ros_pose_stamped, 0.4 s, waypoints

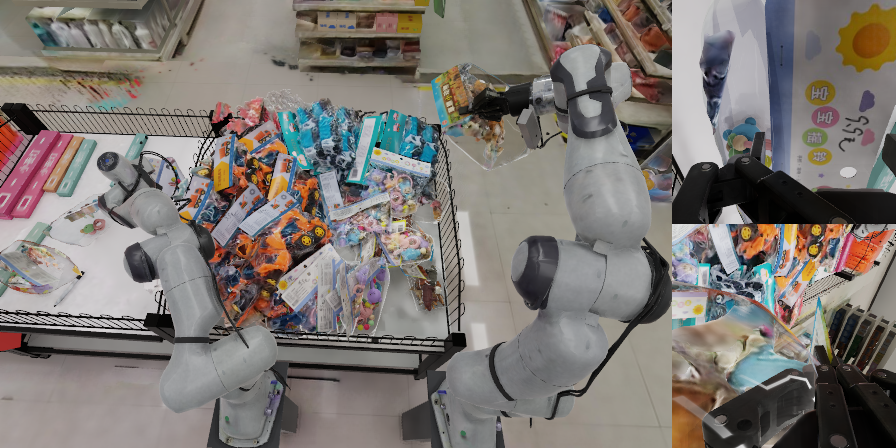R 649 -251 649, 26 80 -53, -18 58 79, 0. L 695 854 154, 34 17 -92, 2 98 19, 88. Camera -129 46 1343, 51 3 -86, 5 -100 -1
right_pose: {position: {x: 0.6493, y: -0.2509, z: 0.6489}, orientation: {x: -0.017, y: 0.875, z: 0.456, w: 0.160}}
right_gripper: {position: 0.0003}
left_pose: {position: {x: 0.6945, y: 0.8540, z: 0.1540}, orientation: {x: 0.028, y: 0.981, z: 0.092, w: 0.170}}
left_gripper: {position: 0.0878}

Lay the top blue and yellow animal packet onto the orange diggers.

right_gripper: {position: 0.0000}
left_pose: {position: {x: 0.6952, y: 0.8537, z: 0.1563}, orientation: {x: 0.032, y: 0.981, z: 0.092, w: 0.169}}
left_gripper: {position: 0.0883}
